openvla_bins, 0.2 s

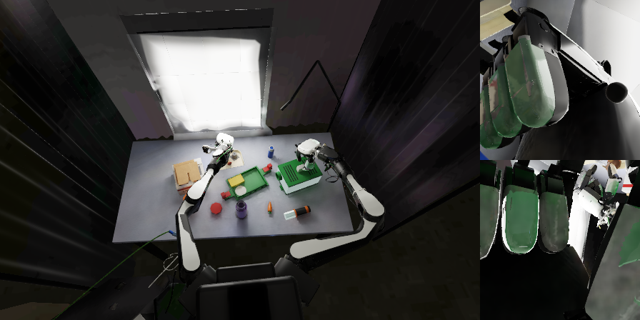R 311 19 1275, -61 62 49, 34 76 -55, 35, tips 47 101 70, 48 42 73, 23 73 8, 36 71 -7, 49 71 -22. L -85 -39 1464, 26 48 84, 8 -87 48, 35, tips 27 -104 76, 27 -41 79, 18 -73 13, 35 -70 1, 50 -70 -13. Camera 1280, -2 -51 -86

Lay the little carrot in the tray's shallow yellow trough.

128 128 128 128 128 128 106 128 128 128 128 128 128 128 128 128 128 128 128 128 128 128 128 128 128 128 128 128 110 128 128 128 128 128 128 128 128 128 128 128 128 128 128 128
